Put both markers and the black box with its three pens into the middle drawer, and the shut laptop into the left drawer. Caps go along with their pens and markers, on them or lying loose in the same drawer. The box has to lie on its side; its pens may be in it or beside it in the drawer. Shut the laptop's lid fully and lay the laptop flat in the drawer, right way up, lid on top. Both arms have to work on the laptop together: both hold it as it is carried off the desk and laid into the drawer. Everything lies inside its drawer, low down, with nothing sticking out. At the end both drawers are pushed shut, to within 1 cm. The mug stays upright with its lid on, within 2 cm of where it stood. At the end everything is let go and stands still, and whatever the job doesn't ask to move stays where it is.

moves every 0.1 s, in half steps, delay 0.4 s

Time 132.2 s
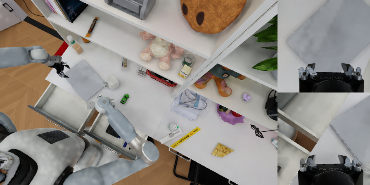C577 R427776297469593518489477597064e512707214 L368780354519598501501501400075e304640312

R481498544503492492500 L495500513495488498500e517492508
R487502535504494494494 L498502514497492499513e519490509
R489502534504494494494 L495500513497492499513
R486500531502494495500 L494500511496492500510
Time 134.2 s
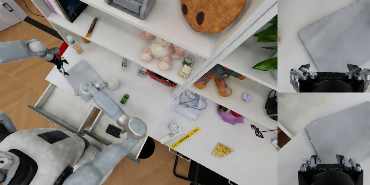C577 R414775320479595521469473591052e499702243 L367781361524597495523490403101e310641315

R496550495497498499500 L504544489
R496536497 L506530495
R496528497 L506524499
R496526497 L505520502
R496524495 L504518500
R496520497 L504514500
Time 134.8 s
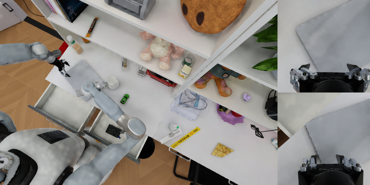C577 R414781321479595521468473591052e498704243 L367788360523597495524489404101e311644317

R498512496 L504508500
R498510496 L505508502
R496514497 L506510504
R498518496 L505512502
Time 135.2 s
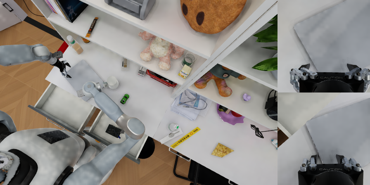C577 R414786321479595521468473591052e497706242 L367792359523597495524489404101e313646319

R496514497 L505508502
R496506497e495514494 L505504502
R496502497e495514494 L505500502
R495500498 L505498502
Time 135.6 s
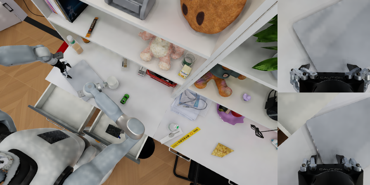C577 R414788321479595521468473591052e496707242 L367795359523597495524489404101e314647319

R496498500 L507498501
L507498501
L504498500
hold
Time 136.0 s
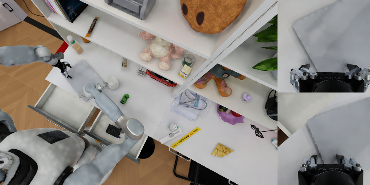C577 R414790321480596521468473591052e495709241 L367796359523597495524489404101e314648320

hold
hold
R497500504 L505500496498500501500
R492500506 L507498492
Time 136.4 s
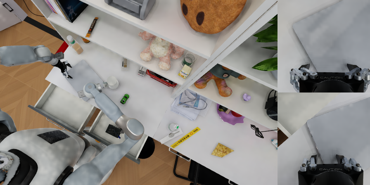C577 R414789321479596521468473591052e495709241 L367795360524597495524490403101e314648320

R491496509501500502500 L510498489
R492492511 L511496486497500499500
R492488515503500501500 L515494484
R488482521505498502500 L520492482496500497500
R483476525 L527490477496502495500
R479470530 L531486472495502494500
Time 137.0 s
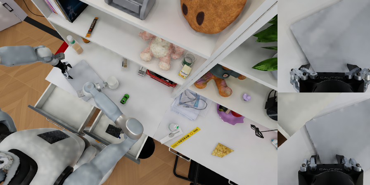C577 R412789321479596521468473591052e494709242 L368795358523597495524489404101e315648320

R478464532504498500500 L535484466496504495500
R476460533504498498500 L539484460496504495500
R476454533507498501500 L539478455493504494500
R474450534511498504500 L540472453489504492500
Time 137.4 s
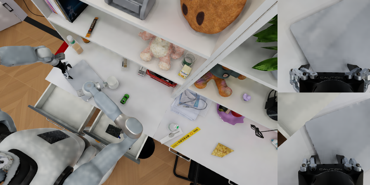C577 R412789322479596519468475591054e493709243 L369795358522597496525490404102e314647320

R475444532513498505507 L540470453489506490500
R475440532511498506500 L538468454489506492500
R475448532511498506500 L537478452489506492500
R478460534511500506500 L540488453489506492500
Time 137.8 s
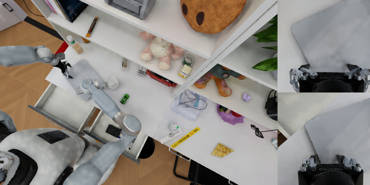C577 R412787322482597516467479592056e492707246 L369792359521598498526493404102e313645319

R477466531511498506500 L536494450489506492500
R478466532511498506500 L536494450489506492500
R478466532511498506500 L536494450489506490500
R478466532511500506500 L537494452489506490500
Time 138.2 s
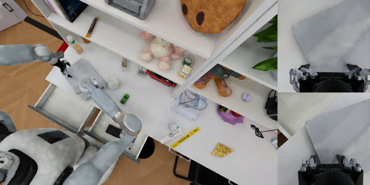C577 R412784322482597516467479592056e492705247 L369788359521598499525493404102e312643317

R478466532511500506500 L540494453489506492500
R478466532511500506500 L539494451489506492500
R478466532511498506500 L537494452489506492500
R469464523513498505500 L531494439488506492500
R463464515513500505500 L524494427488508492500
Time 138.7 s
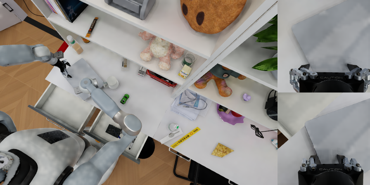C577 R412784322482597516467479592056e492705247 L369788359521598499525493404102e312643317

R451466499513494505500 L507496406487504491500
R444470489512490503500 L498496391487498491500
R443472487511488504500 L498496386487496491500
R442474485511488506500 L501492389489496490500
R440474484511488506500 L501492389489496490500e450490459
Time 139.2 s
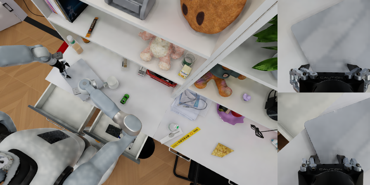C577 R410783320482597517467478592057e492705247 L366788357521598499525493403102e309643315

R438474480511488506500 L500492387489496490500e454490458
R453474498511490506500 L515490409489500490500
R449474495511490506500 L516492406488498488500
R442474489511490506500 L511490400490496487500
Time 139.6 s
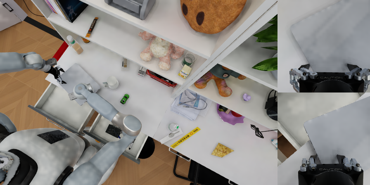C577 R404783312481597516462478590057e492706246 L357789345520598500532493405102e297643308

R434474478510486507500 L502494386488494488500e473478462
R446474494510490507500 L520492409488498488500e500470487
R447472496510490507500 L519490412490498487500
R441474488511488506500 L514490403491496486500
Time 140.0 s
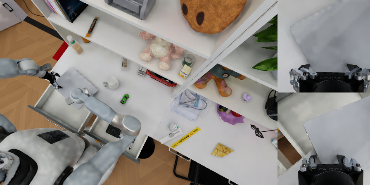C577 R399783306481597515457478587057e492707246 L350789336520598501536493407102e290641301

R434476476510486507500 L505494387490494489500
R446476492510490507500 L522492410490498489500
R446474494511492508500 L524492414490498487500
R440474490512490508500 L519490407491494486500
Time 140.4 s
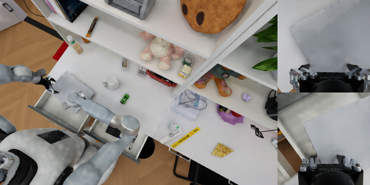C577 R393783299480597514452478585057e490708247 L343789326521598502541493409102e288636296

R432476477511488508500 L508492390490492487500
R446474492510490507500 L524492414490498487500
R451474499510492507500 L533490423490498487500
R453474502512492508500e479516503 L534490427493498485500
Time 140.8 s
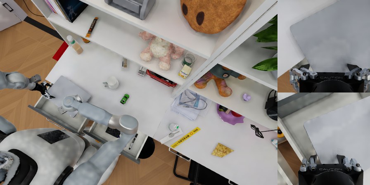C577 R388784292479597513447478582057e488709248 L336790317520598503546493411102e289630294

R450474497511492508500e479520499 L532490421491498486500
R451474499509494509500 L535490429490500487500
R456472510511494508500 L541490441491500486500
R459472512511496508500 L545490446493500485500
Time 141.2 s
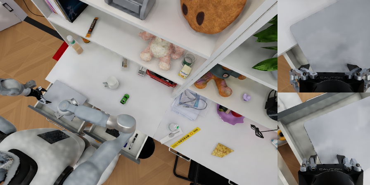C577 R382784286479597512443478579057e486710249 L330790308520598504550493414102e291626293

R462474513511496508500 L549490449493500485500
R463474515511496508500 L551490452493502485500
R463474515511496508500 L551490452493502485500
R462474513510496507500 L550490450491502486500
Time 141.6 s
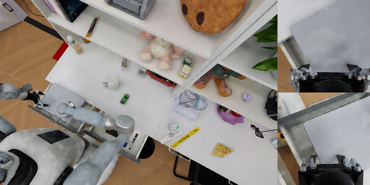C577 R379784282478597511441478577057e484713248 L326790302519598504553493415102e292624293

R461474511510496507500e483514501 L549490449491502486500
R464474512511496508500e486514498 L552490451493502485500
R466474516509498509500 L554490455493502485500
R469472523509498509500 L557490462492502484500
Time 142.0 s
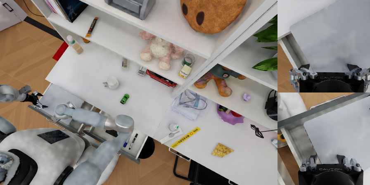C577 R378784280478597511440478577057e483713248 L324790300519598504554493416102e292623293

R470472525509498509500 L558490464492502484500
R472472524511500508500 L558490464493502485500
R472472524511500508500 L558490464493504485500
R470472525511498508500 L558490464493504485500
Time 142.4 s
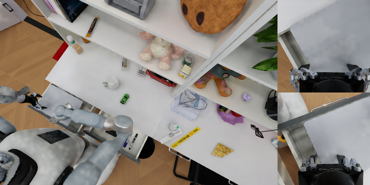C577 R377784279478597510438478576057e482715248 L323790298519598504554493416102e292623293

R472474524511498508500 L560490463491504486500
R472474524511498508500 L560490463491502486500
R472474524511500508500 L560490463492502484500
R472474524511500508500 L560490463492504484500
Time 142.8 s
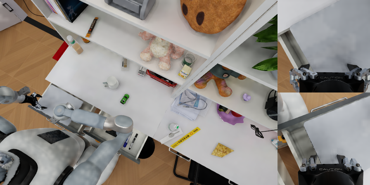C577 R377784279478597510439478576057e482715248 L323790298519598505555493417102e292623293

R472474524511498508500 L558490464493504485500
R472474524511498508500 L558490464493504485500
R472474524511498508500 L558490464493504485500
R469494523509498509500 L560510463492502484500
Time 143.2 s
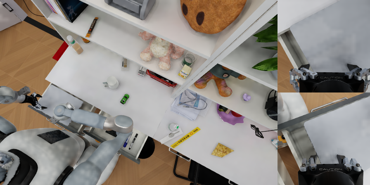C577 R377784279478597510439478576057e482715248 L323790298519598504555493417102e292623293

R468516521510498511500 L562528462492500482500
R468538521510498511500 L562550462492500484500
R468546521511500508500 L564560466492502484500
R468548521511500508500e479546465 L565562465492504484500
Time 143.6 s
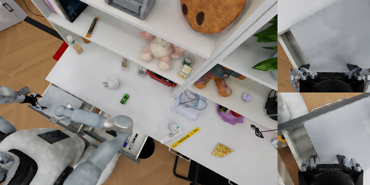C577 R377784279478597510438479576057e482715247 L323791298519598505555493417102e292625293

R465546525511498510500e477550460 L563560469494502483500
R463538526508500512500 L563554469494502483500
R463522530510502511500 L560544468493502485500
R463510530511500510500 L561532469493500485500
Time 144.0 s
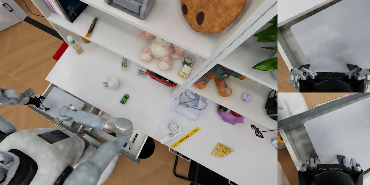C577 R376796278478597510438478575057e481720243 L323803297520598504555492417102e285637293

R462502527511498510500e478528477 L559520466493500485500
R459496526510498511500e477530473 L559514466493502485500
R460490523508500512500 L562510467493502485500
R462486527510500511500 L564508466492500484500
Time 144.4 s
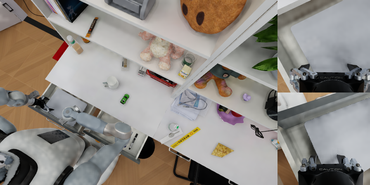C577 R377809278478597509438479576057e479727237 L324815297521598505555492417102e278651290

R460482528510500511500 L562506467491500485500
R459482526510498511500e481516487 L559506466491502485500
R457482527510498511500e480520485 L559504466493502485500
R458482524508500512500 L561504465493502485500
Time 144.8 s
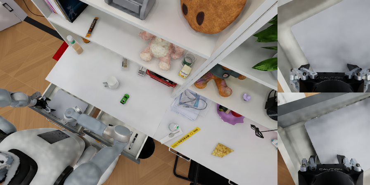C577 R377814277478597510438478575057e477731232 L324820297520598505555493417102e276657287

R461476525510500511500 L564498466492502484500
R462472527510498511500 L564492466492500484500
R459468526510498511500 L562490467492502484500
R459468526510498511500 L562490467492502484500
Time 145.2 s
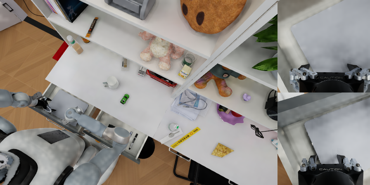C577 R376817278478597510438478575057e475733230 L323823297520598505555493417102e275661286

R459468526510498511500 L564490466492500484500
R459468526510498511500 L564488466493500485500
R459468526510498511500 L562488467493502485500
R459468526510498511500 L562488467493502485500
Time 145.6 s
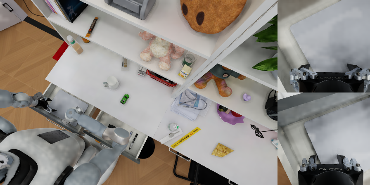C577 R376818278477597510438478575057e475734229 L323824297520598504555492417102e274662285

R461468525509500509500 L564488466492502484500
R461468525509500509500 L564488466492502484500
R461468525510498511500 L564488466492502484500
R458468524510498511500 L564488466493500485500
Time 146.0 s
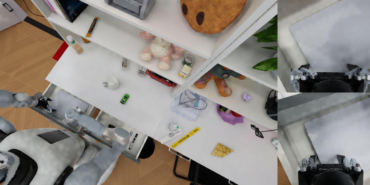C577 R376818278477597510438478575057e475734229 L323824297520598505555492417102e274662285

R468478517506498508500 L547492474495500489500
R481486511504498505500 L532498483496500491500
R489492505502498504500 L517500490497500495500
R500498500501500502500 L503500496499500498500
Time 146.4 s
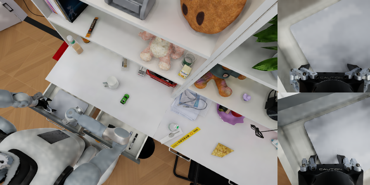C577 R377818278478597510438478576057e475734229 L323824297520598505555492417102e274662285

R507498497e506506484 L493500503
R516498492500500500500e511504482 L482500508500500500500
R514482491 L482482508
R510466498500500500514 L486466504
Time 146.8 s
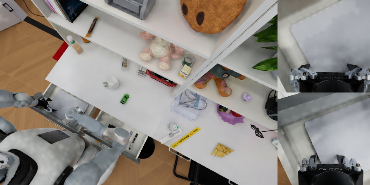C577 R377818277477597509438478575055e475734229 L323824297521598505555492417102e274662285

R502430504 L496434495
R504406505502500499496 L498410490
R499386507503500501489 L499394489
R496382506503500501490 L501392488
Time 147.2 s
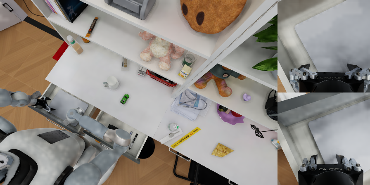C577 R378816276477597509438478575054e477734227 L321822299521598505556492417102e276657287

R496386506 L502396490
R496392506e515450555 L500400491
R499436507e514460540 L500442491
R502476508 L501482493
